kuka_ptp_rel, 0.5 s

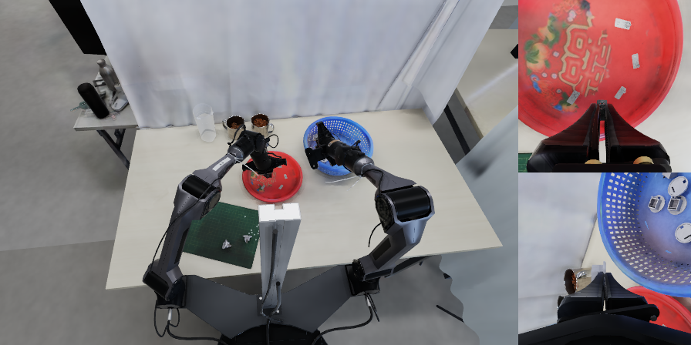R joints 8 95 -56 11 3 -116, 456 -223 191, 78 12 -61, -54 -35 -76, 2. L joints -36 133 -113 -14 65 -27, 384 -36 87, 1 -26 -96, -8 -96 26, 8. Camera -161 35 972, 53 -3 -85, -6 -100 0

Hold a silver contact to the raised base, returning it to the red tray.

R: PTP_REL {A1 -7.14, A2 10.57, A3 -17.08, A4 -0.33, A5 16.76, A6 1.29}
R: GRIP(0.0)
L: PTP_REL {A1 -1.37, A2 2.25, A3 -1.70, A4 3.55, A5 -0.80, A6 7.69}
L: GRIP(0.0)
